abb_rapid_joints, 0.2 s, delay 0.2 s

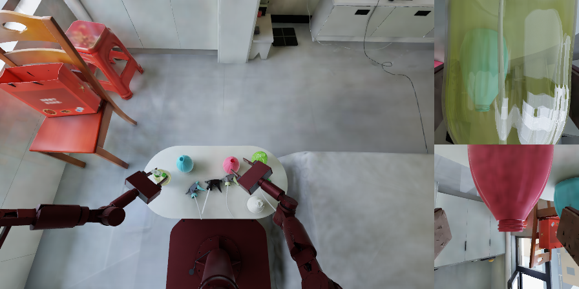R joints 117 -113 -48 -42 60 43 43, 468 -104 139, 62 56 -55, -67 74 0, 74. L joints 36 57 27 -72 -113 -39 -135, 431 286 108, 63 -47 -62, 60 80 1, 63. Base. Head 0 70. Camera 271 1 977, 35 0 -94, 0 -100 0
T_ROB_R: MoveAbsJ [117.5,-112.6,-47.8,-41.6,60.3,43.2,42.9], vmax, fine, tool0;
T_ROB_R: g_MoveTo 73.8;
T_ROB_L: MoveAbsJ [35.9,57.3,27.4,-72.4,-113.0,-39.4,-135.0], vmax, fine, tool0;
T_ROB_L: g_MoveTo 62.6;
Set_base [0.0,0.0,0.0];
Set_head [0.0,70.0];

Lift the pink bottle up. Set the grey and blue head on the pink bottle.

T_ROB_R: g_MoveTo 74.0;
T_ROB_L: MoveAbsJ [36.0,57.4,27.5,-72.1,-112.9,-39.3,-135.2], vmax, fine, tool0;
T_ROB_L: g_MoveTo 74.0;
